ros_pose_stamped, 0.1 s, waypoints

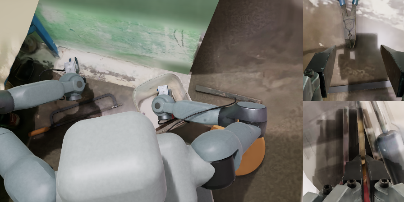R 290 -213 27, 14 -21 -97, -10 -98 20, 5. L 481 221 141, 37 12 -92, 0 -99 -13, 46. Camera 20 -57 1451, 22 -4 -97, -19 -98 0
right_pose: {position: {x: 0.2895, y: -0.2128, z: 0.0271}, orientation: {x: 0.991, y: -0.042, z: 0.075, w: 0.103}}
right_gripper: {position: 0.0051}
left_pose: {position: {x: 0.4813, y: 0.2210, z: 0.1406}, orientation: {x: -0.980, y: 0.010, z: -0.189, w: 0.063}}
left_gripper: {position: 0.0463}

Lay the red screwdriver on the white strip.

right_pose: {position: {x: 0.2903, y: -0.2097, z: 0.0645}, orientation: {x: 0.992, y: -0.040, z: 0.074, w: 0.098}}
right_gripper: {position: 0.0000}
left_pose: {position: {x: 0.4818, y: 0.2205, z: 0.1413}, orientation: {x: -0.980, y: 0.009, z: -0.189, w: 0.064}}
left_gripper: {position: 0.0475}
